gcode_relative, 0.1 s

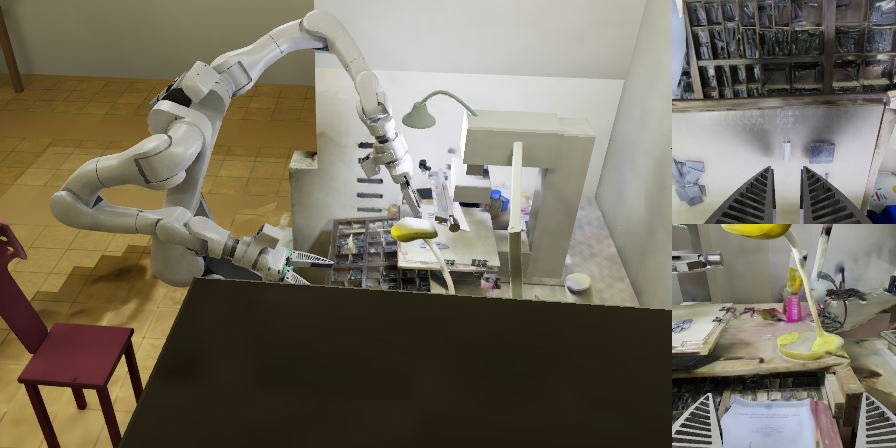R 357 -261 155, 94 0 -35, -1 -100 -2, 119. L 582 82 168, 40 0 -92, 1 100 0, 22. Camera 514 -1551 1217, -8 82 -56, 99 10 0

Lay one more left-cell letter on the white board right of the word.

T2 G91 G1 X-15.2 Y4.7 Z1.6 A0.5 B0.4 C-1.5 S23.3
